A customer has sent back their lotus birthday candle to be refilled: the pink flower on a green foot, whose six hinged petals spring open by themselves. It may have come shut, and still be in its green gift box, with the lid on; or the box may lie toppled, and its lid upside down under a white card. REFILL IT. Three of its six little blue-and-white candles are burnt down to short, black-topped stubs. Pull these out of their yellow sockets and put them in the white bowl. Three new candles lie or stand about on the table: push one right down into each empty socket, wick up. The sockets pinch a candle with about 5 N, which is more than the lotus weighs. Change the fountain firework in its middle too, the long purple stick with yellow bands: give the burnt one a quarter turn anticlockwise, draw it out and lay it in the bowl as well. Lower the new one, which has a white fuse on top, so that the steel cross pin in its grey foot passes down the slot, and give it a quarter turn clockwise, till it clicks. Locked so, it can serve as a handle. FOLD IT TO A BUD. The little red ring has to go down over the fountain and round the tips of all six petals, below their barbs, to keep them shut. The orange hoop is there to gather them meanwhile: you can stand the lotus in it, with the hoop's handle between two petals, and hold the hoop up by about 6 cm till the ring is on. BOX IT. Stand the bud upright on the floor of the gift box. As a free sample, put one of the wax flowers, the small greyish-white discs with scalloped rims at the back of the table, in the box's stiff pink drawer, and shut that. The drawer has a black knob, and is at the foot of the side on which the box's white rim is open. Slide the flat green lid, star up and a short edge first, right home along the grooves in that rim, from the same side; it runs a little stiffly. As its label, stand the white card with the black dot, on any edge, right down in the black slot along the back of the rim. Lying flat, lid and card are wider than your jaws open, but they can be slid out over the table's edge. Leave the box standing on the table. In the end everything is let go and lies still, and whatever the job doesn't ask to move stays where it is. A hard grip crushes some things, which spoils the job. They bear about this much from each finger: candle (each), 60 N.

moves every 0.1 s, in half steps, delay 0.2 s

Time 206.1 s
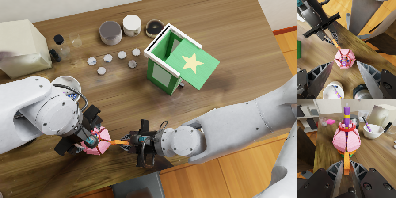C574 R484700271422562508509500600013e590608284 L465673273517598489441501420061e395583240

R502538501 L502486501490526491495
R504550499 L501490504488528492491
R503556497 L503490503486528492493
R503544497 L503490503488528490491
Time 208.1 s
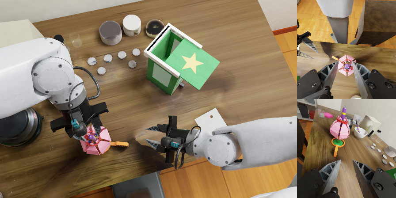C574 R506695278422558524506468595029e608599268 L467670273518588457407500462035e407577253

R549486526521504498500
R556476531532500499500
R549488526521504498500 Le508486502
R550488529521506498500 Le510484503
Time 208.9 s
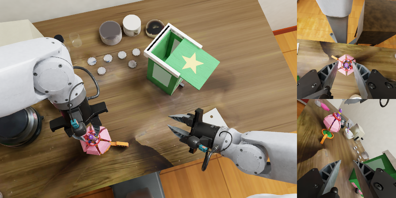C574 R524686288422545543504435576029e618594245 L466670273518588457407500462035e408574253

R549486526521504498500
R549486525521502498495
R556476531532500499495
R549488526521504498500e501494490 Le506490502
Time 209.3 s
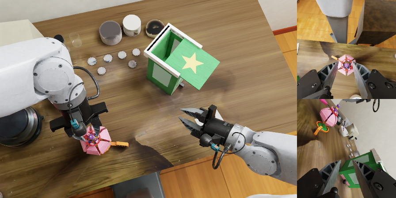C574 R533682293422537550503422562029e620593237 L466670273518588457407500462035e408573253

R547488524521502498500e501494496 Le508488502
R555482524530498496500
R546490520522502496500
R545486523521502498500
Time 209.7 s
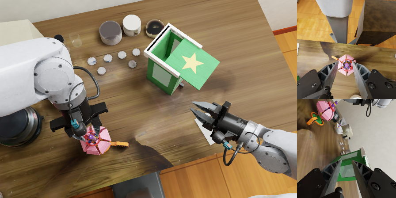C574 R542677299421526556502411545025e620593235 L467670273518588457407500462035e409572254

R554478528532498499500
R545488523521500498500
R540492522520500497500
R541484522523500498500
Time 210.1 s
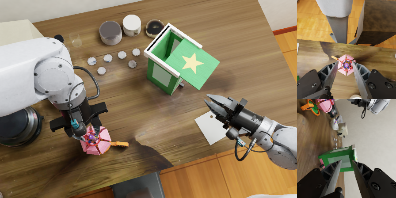C574 R551673303421515559502404527025e620593235 L467670273518588457407500462035e409572254

R540490522522500496500
R523494513513500498500
R510498515509500498500
R502494521511500499500
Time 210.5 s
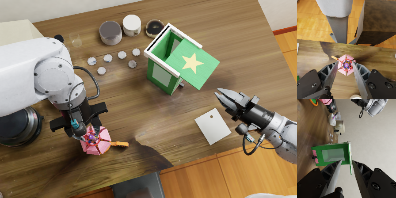C574 R558669308421507561501401512025e620594238 L467670273518588457407500462035e409572254

R500496523509500498500
R499496516507500498500
R501498513506500500500
R503498511
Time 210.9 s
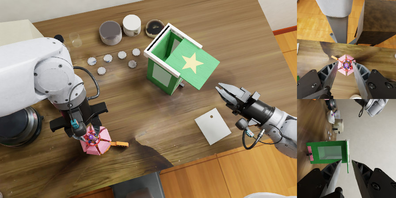C574 R558668311421503561500400505025e619594242 L467670273518588457407500462035e409572254

R501502511503500497500
R503500511505500497500
R503498511
R502500509504500499500
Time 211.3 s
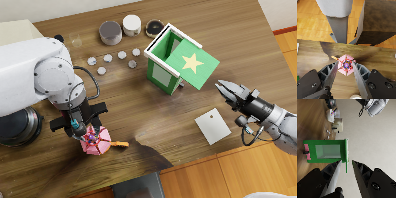C574 R558667314421501561500400502025e618594244 L467670273518588457407500462035e409572254

R503500505
hold
R502504499
R504504499
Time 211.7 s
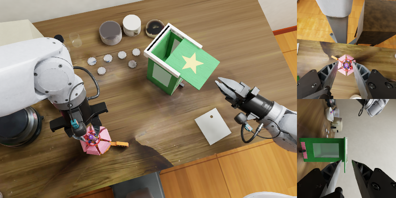C574 R558666315420499560500400499025e618595247 L467670273518588457407500462035e409572254

R504502499
R504502499
R504502499
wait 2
R490504507498502499493 L498516499500498500494
R480506513498502499493 L496530501500496500494
R474502511 L494534500
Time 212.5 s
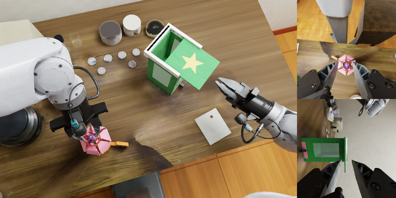C574 R558667315421500561500400500024e618595247 L467671273518588457407500462033e409572254

R479504508 L496526501498496499500
R483502508500500500495 L498522499498498499493
R486502506500500500495 L498518499500500500493
R488502505 L500514500
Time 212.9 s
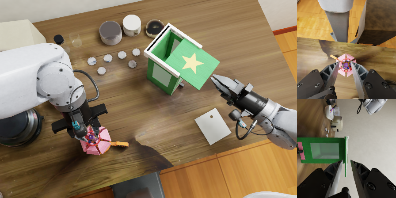C574 R554667318421500561500400500018e617595250 L466676273519588457408500460027e409575255

R491502504 L500512500
R493502504 L498514501
R493502504 L498514501
R493502504 L500512500
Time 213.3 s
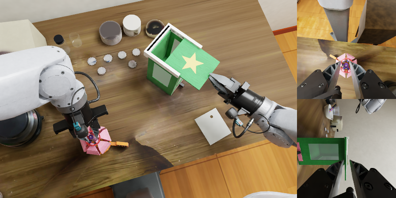C574 R552667319421500562500400500015e616595252 L466679273519588457408501460023e409577255

R493502502 L500508500
R496502501500500500486 L498506499500500500477
R498502499500500500486 L498504501500498500477
L498502501500498500488
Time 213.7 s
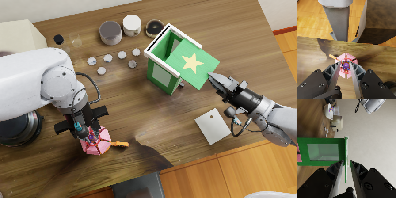C574 R551667320421500561500400500009e616595253 L466680273519588457408501460018e410578256

L498502501500498500488
L498502499500500500488
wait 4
R507500496 L501472502499498502490
R513500489 L503442505
R518500487 L504426509502498501490
R512500493 L502450509
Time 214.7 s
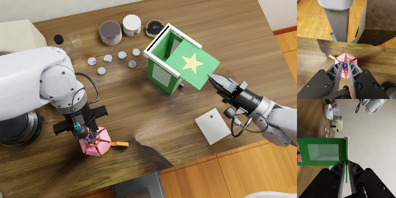C574 R551668319421500561500400500004e616595253 L466677272519588456408499460012e409576255

R512498493 L512454518504494501490
R515498490 L522442525504488501490
R520500489 L526432532506486502490
R514500494 L515458521504492501490
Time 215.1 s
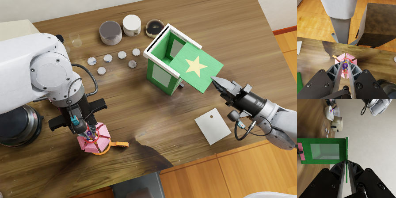C574 R554668317421500561500400500004e617595251 L468666274520588457410499456012e409570253

R512500493 L519462526504490501490
R515498490 L530454534503482503490
R520498487 L537444544505482504490
R514498494 L523462529504490501490e524470503
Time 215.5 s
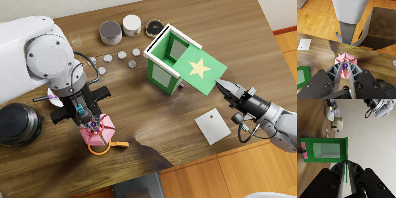C574 R557668315421500561500400500004e617595248 L472657279523589461415499447012e411565252

R512500493 L526466532504488501490e526470503
R515498490 L531460538503480503490
R518500487 L539452545505478504490
R514500494 L527466531504486501490
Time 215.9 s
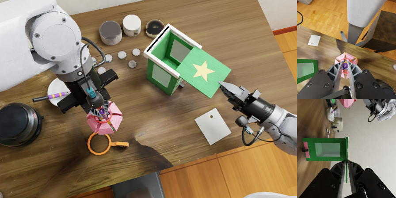C574 R559667313421500561500400500004e618594246 L478649286526590465422499438012e416560254

R507500498 L527468531504486501490
L536462540502480501490
L544454548504478501490
L529470531504486501490e530478504
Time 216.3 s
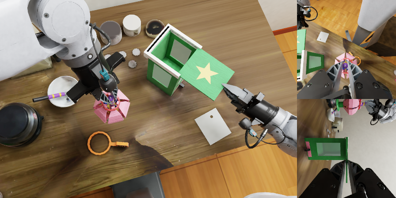C574 R561667312421500561500400500004e619594244 L484642293529591470431499428012e420557255

L529470529502486501490e530480503
L534466541502478501490
L542460549504476501490
L546460549504476499490
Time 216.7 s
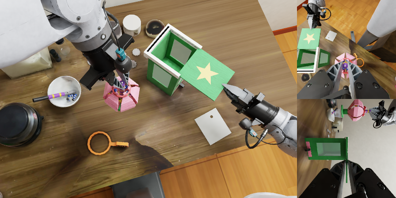C574 R562667312421500561500400500004e619594244 L491636300532591476442499419012e427554256

L548460549502476499490
L547462547502476499490
L549466547502476499490
L550468550501474496490
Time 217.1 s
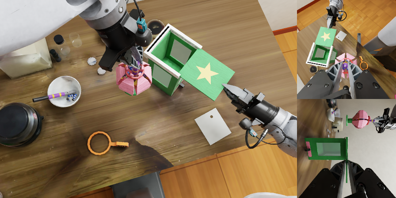C574 R562667312421500561500400500004e619594244 L500628310536592483458500409012e434553259

L547470547501476496490
L547474547501476496490
L551476548501474496490
L546480544501478496490
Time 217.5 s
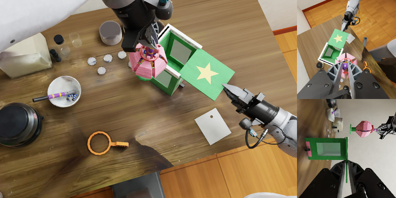C574 R562667312421500561500400500004e619594244 L509623320540591491476501403012e442554262

L547484545499478496490
L547488545500476494490
L543490537500480494490
L528492525499488496490
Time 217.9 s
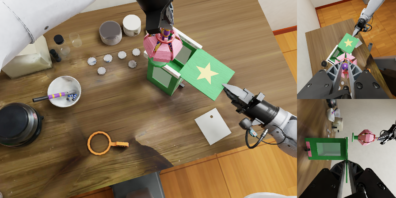C574 R562667312421500561500400500004e619594244 L518620329543590499494501400012e450557265

L522500517501490498490
L520506516499490498490
L521508514499492496490
L517506513499492496490
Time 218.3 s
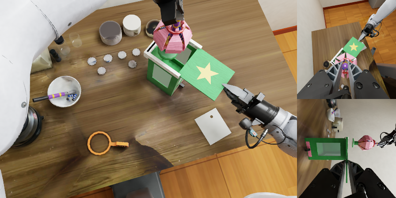C574 R562667312421500561500400500004e619594244 L523620335544590503504502400012e456560266

L514504510499494498490
L512502510
Re503504490 L510502507501496498490
Re503504490 L509502507
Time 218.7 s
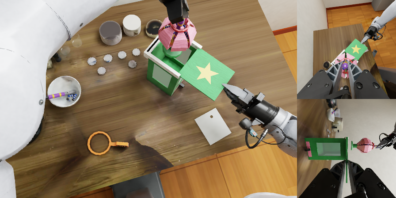C574 R562667312421500561500400500004e619594244 L526621338546589505509501400012e459563268

L509500505499496498490
L511500505
L508500502
L504498501
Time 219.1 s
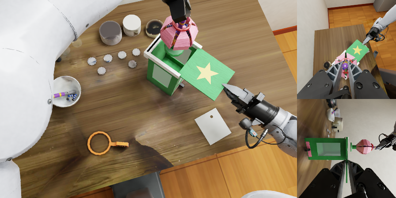C574 R562667312421500562500400500004e619595243 L527622339546589506511501401012e460564268

hold
Le493504502
Le491504502
L505494497
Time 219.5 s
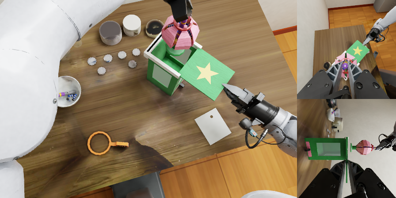C574 R562667312421500562500400500004e619595243 L528623340546589506512501401012e461565268

L502496501
hold
L502496501
L502496501
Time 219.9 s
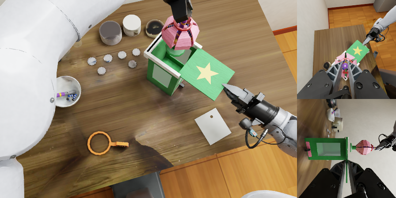C574 R562667312421500561500400500004e619595243 L528623339546589506512501401012e461566269

L502496501
L502496499
L502496499
L502496499
L502494501
L500494500
L500494500
L502494501
L502494501
L502494501
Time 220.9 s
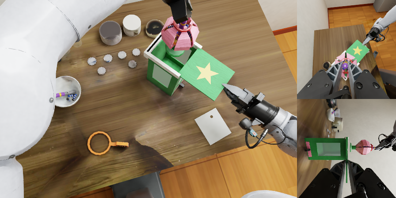C574 R562667312421500561500400500004e619595243 L528623339546589506512501401012e460566269

L502494501
L502494501
L502494501
L502492501
L502494501
L502494501
L502496501
L502496501
L502496499
L502496499
L502496499
R502500499 L502526499500496500490
R503500497 L503556497
L500550492
L502548494
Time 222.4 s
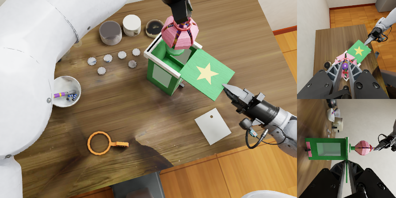C574 R562668311421500561500400500004e619595242 L528626340546589508514502401012e459567269

L500558500
L501572496
L499574496e484544512
L499572496e485546510
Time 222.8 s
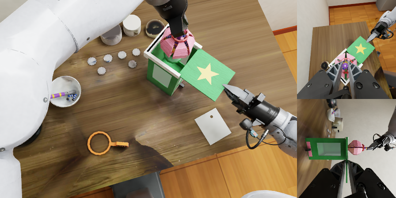C574 R562668311421500561500400500004e619595242 L528638339546588508514502401012e457572270

L505570495
L505570497
L503572497
L503552497
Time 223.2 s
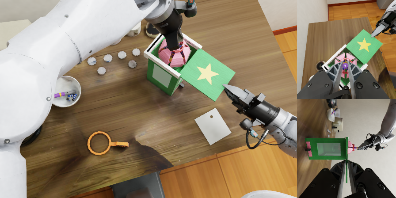C574 R562667311421500562500400500004e619595242 L528653339546588507514501401012e455580272

L501544496
L502542501
L502542499
L502534499
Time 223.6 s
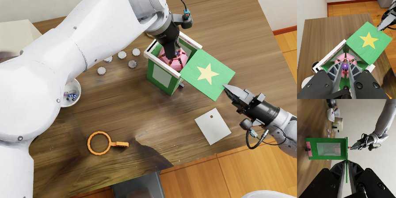C574 R562667311421500562500400500004e619595242 L528664339546588507514501401012e456586273

L502526499e498524501
Re501506488 L502514499e494518500
Re501506488 L505508497
R501498502 L500510500
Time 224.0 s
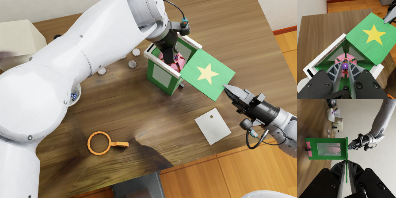C574 R562668311421500561500400500004e619595242 L528670339545589507513502401012e457591273

L500512500
L500510500
L502510501
L502510501
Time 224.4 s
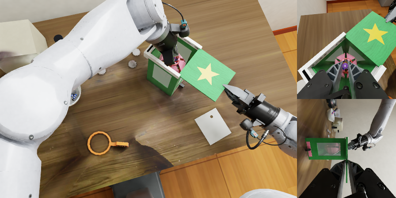C574 R562667311421500561500400500004e619596240 L528672339546589507514501401012e457593273

L502510501
L502508501
L502504499
hold
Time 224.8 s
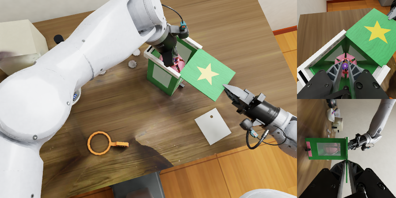C574 R562667311421500561500400500004e619596240 L528674339546588507514501401012e458594273

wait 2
L502502499500500500514
L502502499500500500514
L501502498500500500511
hold
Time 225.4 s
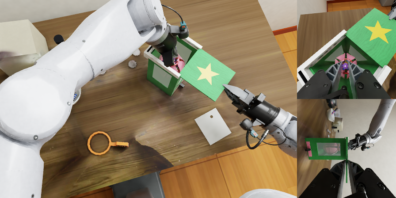C574 R562667311421500561500400500004e619596240 L528674339546588507514501401019e458594273

hold
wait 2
L500466500
L500430500
L501408504
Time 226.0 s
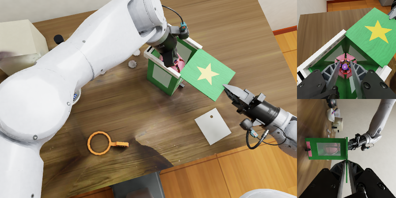C574 R562667311421500561500400500004e619596240 L528674339546589507514501401025e457593273

L499410504
L470442502510504495487
L441472502520508489487
L432488497517508490493
